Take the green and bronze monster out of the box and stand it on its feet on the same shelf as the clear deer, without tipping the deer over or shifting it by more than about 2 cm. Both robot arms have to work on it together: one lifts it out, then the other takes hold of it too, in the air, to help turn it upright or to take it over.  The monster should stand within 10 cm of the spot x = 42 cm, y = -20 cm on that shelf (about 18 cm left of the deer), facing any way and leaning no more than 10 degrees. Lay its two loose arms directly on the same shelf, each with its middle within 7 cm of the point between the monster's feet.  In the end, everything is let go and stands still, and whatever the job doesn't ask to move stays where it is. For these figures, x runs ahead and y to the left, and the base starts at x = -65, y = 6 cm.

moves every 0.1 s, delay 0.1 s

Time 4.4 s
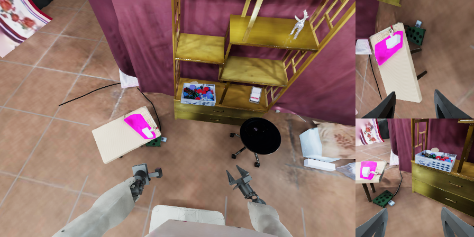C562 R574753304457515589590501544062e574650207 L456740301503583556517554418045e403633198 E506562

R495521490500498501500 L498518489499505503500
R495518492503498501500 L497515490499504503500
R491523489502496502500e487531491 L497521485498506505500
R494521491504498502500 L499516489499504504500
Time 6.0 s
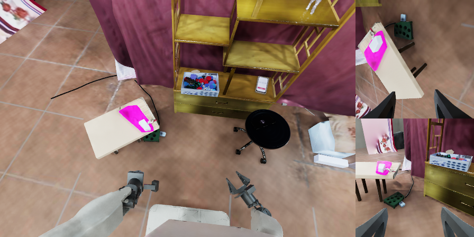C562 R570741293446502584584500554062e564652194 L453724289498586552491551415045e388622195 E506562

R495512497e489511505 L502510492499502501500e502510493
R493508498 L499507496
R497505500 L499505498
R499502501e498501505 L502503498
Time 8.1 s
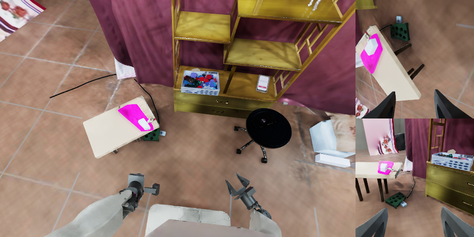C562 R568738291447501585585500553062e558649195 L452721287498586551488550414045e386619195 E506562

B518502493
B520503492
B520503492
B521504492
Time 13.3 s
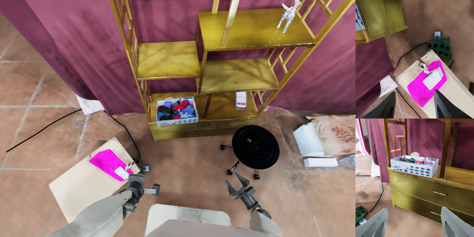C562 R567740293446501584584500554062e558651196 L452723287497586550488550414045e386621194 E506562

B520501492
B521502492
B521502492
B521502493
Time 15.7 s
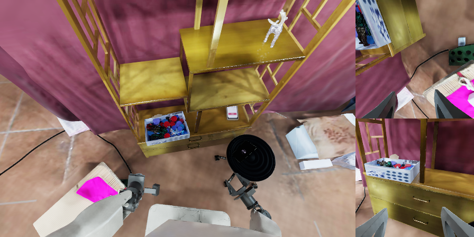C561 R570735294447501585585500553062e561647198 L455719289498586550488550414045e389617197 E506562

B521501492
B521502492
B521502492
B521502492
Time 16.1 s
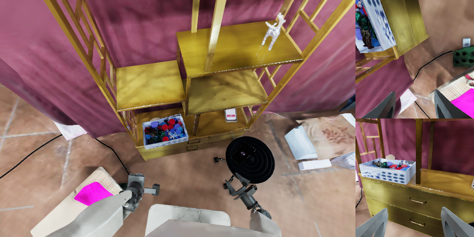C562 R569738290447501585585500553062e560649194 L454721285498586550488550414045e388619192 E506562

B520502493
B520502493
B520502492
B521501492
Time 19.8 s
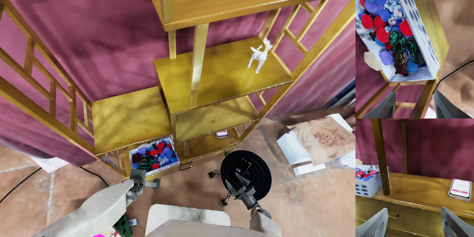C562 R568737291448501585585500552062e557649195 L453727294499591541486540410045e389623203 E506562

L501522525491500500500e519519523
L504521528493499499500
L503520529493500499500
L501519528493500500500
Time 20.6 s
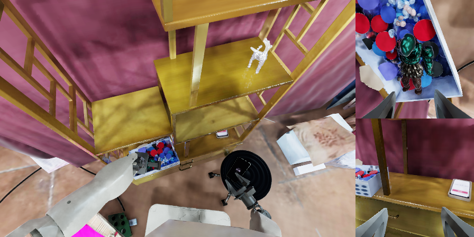C562 R568737291448501585585500552062e557649195 L452739311500597523486523404045e399632220 E506562

L503508513497500500500
L502506511
L502506508498500499500
L501508505
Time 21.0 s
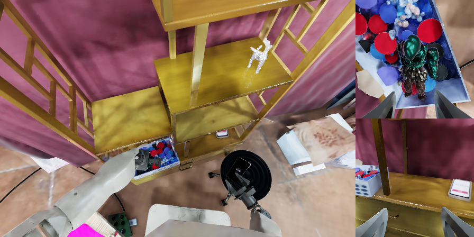C562 R568737291448501585585500552062e557649195 L453742315499598519486519403045e403634225 E506562

L501508505497500500500
L502508505
L503504505
L503502503
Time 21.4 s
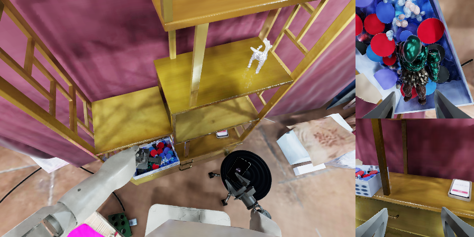C562 R568737291448501585585500552062e557649195 L452744316499599516486516402045e405635227 E506562

L501502501
L501502500
L501503499
L501503499
L501503500
L501503499
L501502499
L501502499
L501502500
L501502500
L501502500
L501502499
L500514503496499498500
L499524506493499498500
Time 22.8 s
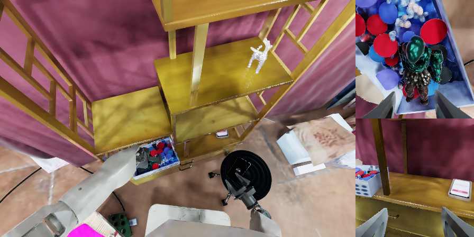C562 R568737291448501585585500552062e557649195 L453745317500599515486515402045e406636229 E506562

L499519508495499499500
L502514508496499498500
L502515505495499498500
L499514502496499499500
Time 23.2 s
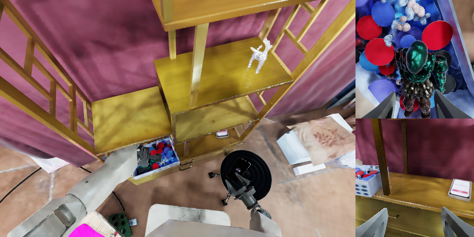C562 R568737291448501585585500552062e557649195 L452752319502600507488508401045e411638233 E506562

L501510502497500499500
L502510500496500498500
L501508500497500499500
L501507501498500499500
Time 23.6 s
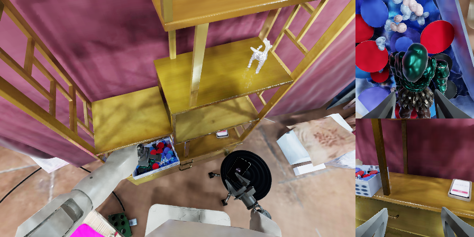C562 R568737291448501585585500552063e557649195 L452756319504600502488503401045e415639237 E506562

L500508500497500500500
L501509499497500500500
L502508500497500499500
L502508500497500498500
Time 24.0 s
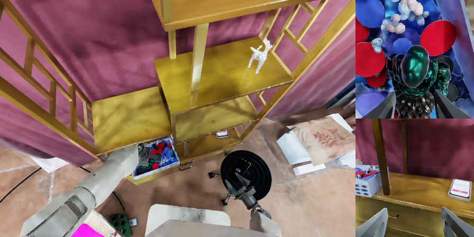C562 R568737291448501585585500552063e557649195 L452758319504600499488499401045e417639239 E506562

L500509500497500499500
L500506501
L501503500
hold
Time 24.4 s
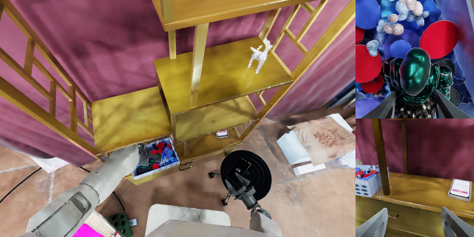C562 R568737291448501585585500552063e557649195 L452761319505600496488496401045e419640241 E506562

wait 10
L500501500500500500494
L500502500500500500494
L500502501500500500489
L500501501500500500489
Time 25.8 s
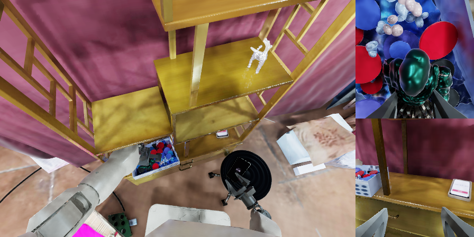C562 R568737291448501585585500552063e557649195 L452761319505600495488496401038e419640241 E506562

L501501501500500500489
L501501500500500500489
L500502500500500500494
L500502500500500500494
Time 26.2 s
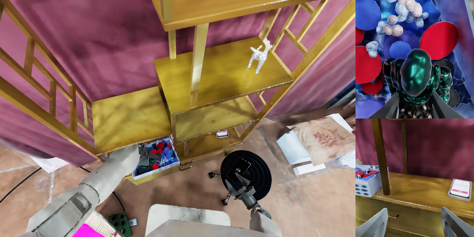C562 R568737291448501585585500552063e557649195 L452761319505600495488496401035e419640241 E506562

L500502500500500500494
L501501500500500500505
hold
hold
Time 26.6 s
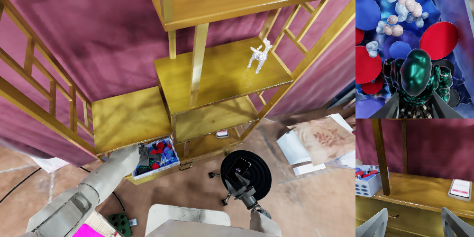C562 R568737291448501585585500552063e557649195 L452761319505600495488496401036e419640240 E506562

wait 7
L500502500
L500502500
R492491499501495501500 L499489499506500502500
R485481497501491503500 L499476498511499504500
R482475498502490504500 L502467494514500503500
R481477494502490503500 L493467490514499504500
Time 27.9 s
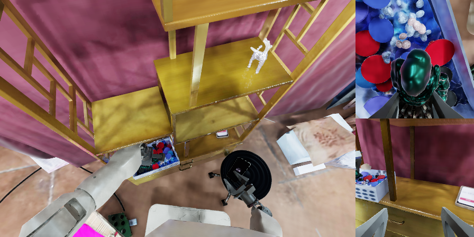C562 R564731292441498580580501559063e557648192 L457753318505600505488505401036e415639235 E506562

R483481493501491503500e508499480 L492469486513500501500
R485483494501492503500e511499481 L500470482512501497500
R490487493500492501500 L504473480510501495500
R498487495501494501500 L506475477508501494500
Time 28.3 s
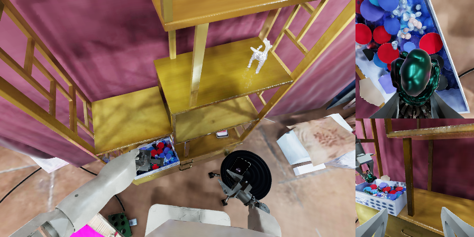C562 R554723291431493572572503570063e557648186 L457741313506597522489523403036e403634222 E506562

R493485496501493502500 L507475476508501493500
R488485497501492502500 L508473477508501492500
R493491498501495501500e508500492 L503485484505501495500
R493491497500496501500e510500492 L506485486503502493500
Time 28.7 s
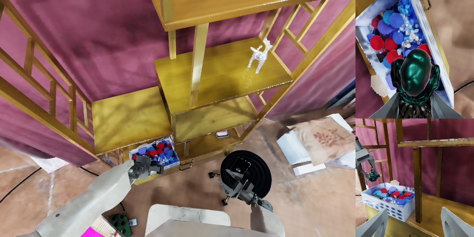C562 R551716290425490565565503576063e558647183 L461730305516594531491533406036e395629210 E506562

R494489495500494501500 L511477489503501490500
R494486495501493502500 L514469489504501488500
R489482496501491502500 L517470486500502486500
R484478497502490503500 L521470484497503484500
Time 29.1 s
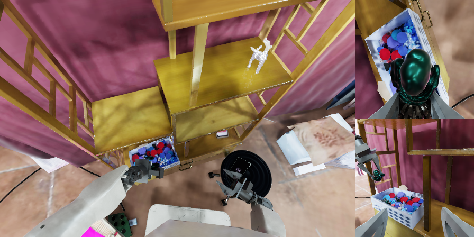C562 R548711289420487558558504581063e561647181 L466721300530589533495537407036e391625204 E506562

R482475496502489503500e516500492 L522468489496503483500
R483476495502489503500e521500492 L522469494496503483500
R487478493501489502500 L521470496495503482500
R491478496501490502500 L522471495495503482500
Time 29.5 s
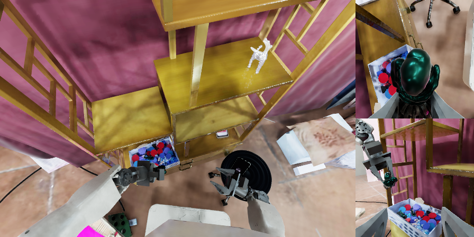C562 R539700287412481544544505590063e565646178 L476709294553581525499530405036e387622200 E506562

R485477496502489503500 L522471495495502483500
R481475496502488504500e523500500 L522472494495502483500
R482476496502489504500e529500500 L523471494494503482500
R487477496502488502500 L523471495494503482500
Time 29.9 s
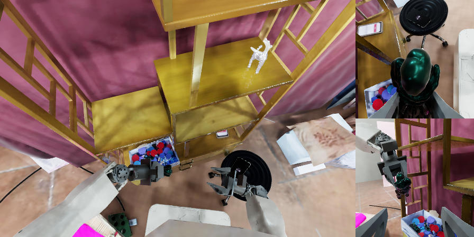C562 R528689284407474527527505596063e570646178 L485696290574566513501519402036e387621200 E506562

R493476500502490501500 L523471496495502483500
R486474499502489502500e524500508 L525469497495502482500
R481474497502489504500e528500510 L526468497495502481500
R484477496502488503500 L525469498495502482500
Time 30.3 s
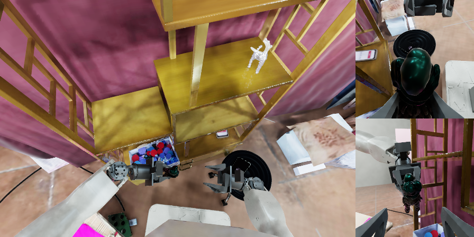C562 R524680283406470514514503599063e577646179 L493685287587549505501510400036e388622199 E506562

R499487503502495501500 L519477500496501486500
R501496503e520499507 L512485501498500491500
Re523498505 L508491501499500494500
R504504497 L506493501499500495500
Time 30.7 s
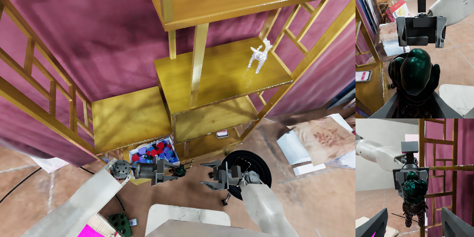C562 R519674283406467507506502600063e584645182 L500677285594534501499503400036e392625199 E506562

R508503502 L505494501499500496500
R503503501 L505494502499500496500
R501502501e516499505 L506493502500500496500
R500502501e519498506 L506493502500500495500
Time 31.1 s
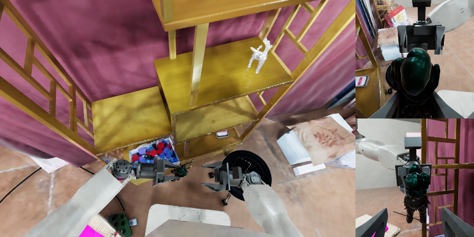C562 R521674283406468508507502600063e588644182 L502675285595530499499501400036e392626199 E506562

R504503500 L504495502500500496500
R508502504 L502498502
R503502503 L500500503
R500502501 L500500503
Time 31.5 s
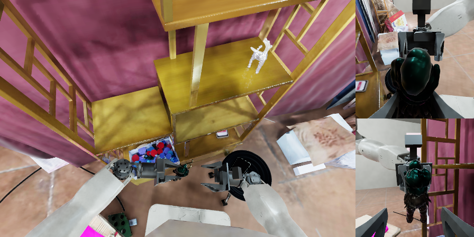C562 R522674283405468507507502600063e592644183 L503673285596527499499501400036e393626199 E506562

L500500502
R501502501 L501499502
R501502501 L501499502
R501502501 L501499502
R501502501 L501500502
R501502501 L501500502
L501500502
L500500502
L500500502
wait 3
R488493502499500499500
R477485503499501499500
R470480502499501499500
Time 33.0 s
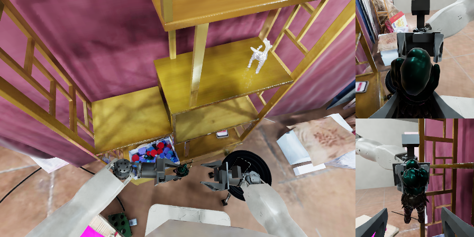C562 R520673284405470509508502600063e591644183 L503673285597526499499501400036e393626199 E506562

R470480502
R474488498
R480493499
R486496500
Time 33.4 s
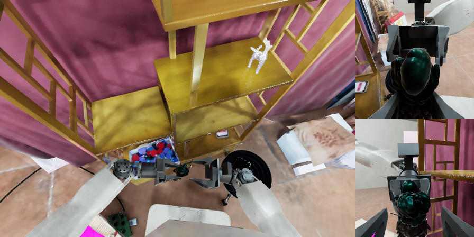C562 R510666286405470509509502600063e589644182 L503673285597526499499501400036e393627199 E506562

R491498500
R492498500
R491498500
R490498500
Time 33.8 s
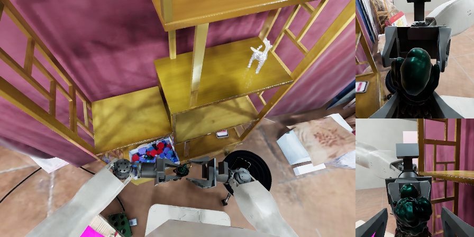C562 R507665286405470510510503600063e587645182 L503673285597526499499501400036e393627199 E506562

R490498500
R490498500
R492499500
R495500499
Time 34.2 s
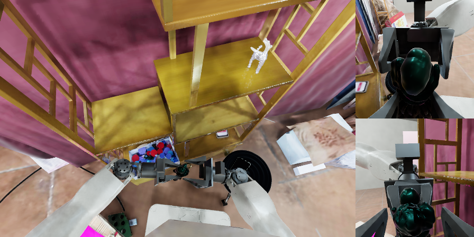C562 R504665286405470510509503600063e586645182 L503673285597526499499501400036e394627199 E506562

R497500500
hold
hold
R498500500
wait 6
